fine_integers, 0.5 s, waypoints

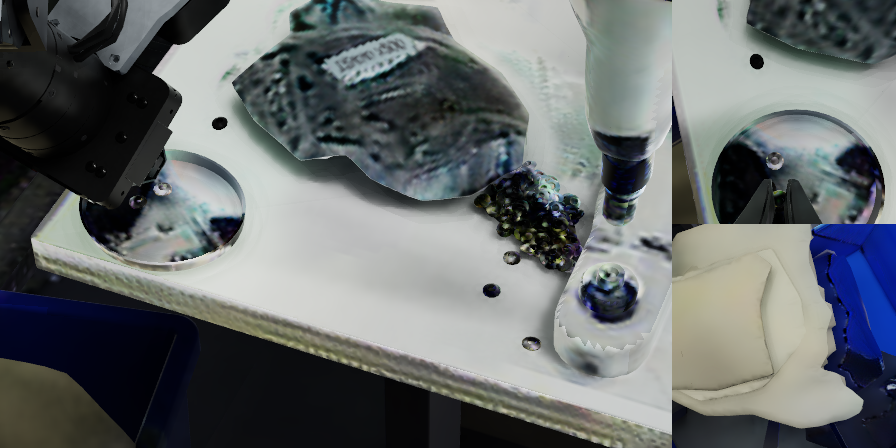R 274 -269 319, 47 0 -88, 1 -100 0, 98. L 367 498 44, 55 7 -83, 9 -100 -3, 8. Camera -97 -106 751, 50 49 -71, 68 -73 -3
27384,-26890,31912,30486,152,7572,9820,36731,49768,4422,-29547,-1224,-8924,776

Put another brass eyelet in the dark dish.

27386,-26883,31932,30484,154,7585,9820,35956,49560,2698,-29945,-1325,-8507,288
